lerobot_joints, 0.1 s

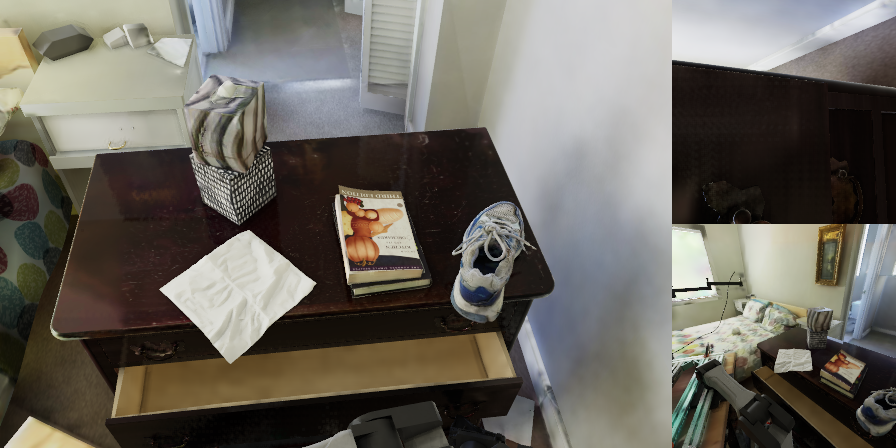R joints -51 188 112 36 -43 47, 436 -312 -249, 89 -1 -47, -45 -23 -86, 4. Camera -102 -276 860, 62 26 -74, 39 -92 0
{"j1.pos": -50.7, "j2.pos": 187.8, "j3.pos": 112.0, "j4.pos": 36.4, "j5.pos": -42.8, "j6.pos": 47.1, "grip.pos": 6}

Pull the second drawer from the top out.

{"j1.pos": -57.7, "j2.pos": 186.8, "j3.pos": 110.6, "j4.pos": 31.1, "j5.pos": -47.3, "j6.pos": 38.5, "grip.pos": 0}
